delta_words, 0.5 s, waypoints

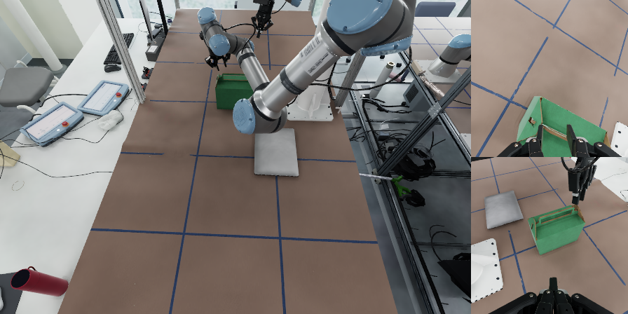R 124 713 1334, -25 85 -47, -88 0 47, 0. L -79 769 1133, 14 95 28, 89 -25 38, 40. Camera 1013, 0 82 58, 100 1 0

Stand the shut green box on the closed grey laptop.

R tipaway 0 open 1 L right 50 down 5 near 2 tipnear 15 ccw 42 tipright 3 close 1
